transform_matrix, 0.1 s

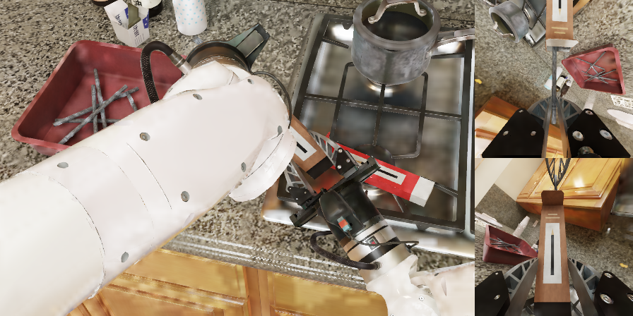R 534 -31 145, 78 56 26, 37 -76 53, 46. L 542 83 320, 84 17 -52, -46 73 -50, 7. Camera -13 -19 839, 60 9 -79, 6 -100 -7
right matrix: -0.497 0.373 0.783 0.534 0.315 -0.763 0.564 -0.031 0.808 0.527 0.262 0.145; gripper: 0.046
left matrix: -0.291 -0.461 0.838 0.542 -0.660 0.731 0.173 0.083 -0.693 -0.503 -0.517 0.320; gripper: 0.007

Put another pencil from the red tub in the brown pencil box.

right matrix: -0.497 0.372 0.784 0.533 0.316 -0.764 0.563 -0.031 0.808 0.527 0.262 0.145; gripper: 0.031
left matrix: -0.298 -0.461 0.836 0.538 -0.656 0.735 0.171 0.071 -0.693 -0.498 -0.522 0.297; gripper: 0.000
